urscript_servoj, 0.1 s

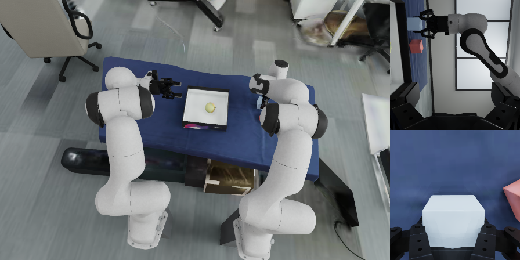R joints -5 47 -1 -88 1 134 44, 696 -315 33, -2 1 -100, -100 9 2, 43. L joints 11 40 9 -102 -80 75 9, 592 168 222, 0 -100 0, 0 0 100, 85. Camera -157 33 1197, 47 3 -88, 10 -99 2
servoj([-0.0852, 0.8252, -0.0127, -1.5377, 0.0167, 2.3453, 0.7693]) # right
rq_move(125) # right
servoj([0.1848, 0.6956, 0.1493, -1.7826, -1.3883, 1.3110, 0.1546]) # left
rq_move(0) # left

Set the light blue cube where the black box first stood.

servoj([-0.1593, 0.7030, 0.0447, -1.5475, 0.1041, 2.2262, 0.6779]) # right
rq_move(246) # right
